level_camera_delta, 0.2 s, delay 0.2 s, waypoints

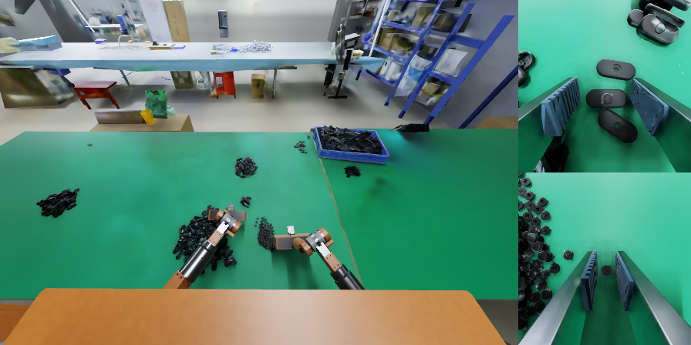R 142 819 355, -3 87 50, 100 0 7, 18. L -135 816 471, 2 86 50, 100 0 -3, 52. Base. Camera 835, 0 72 69, 100 0 0

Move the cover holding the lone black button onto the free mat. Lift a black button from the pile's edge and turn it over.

R500500500500501500494 L500500500500501500495 B500500500
